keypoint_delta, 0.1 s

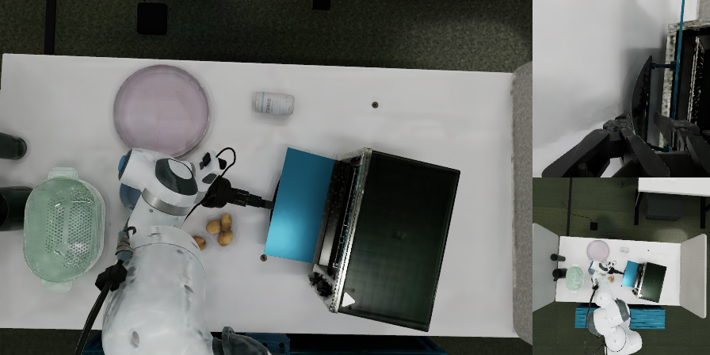R 34 898 -38, 78 58 -22, 58 -81 -10, 36. Camera 935, 3 100 4, 100 -3 0

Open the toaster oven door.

R503510510517486505512472503
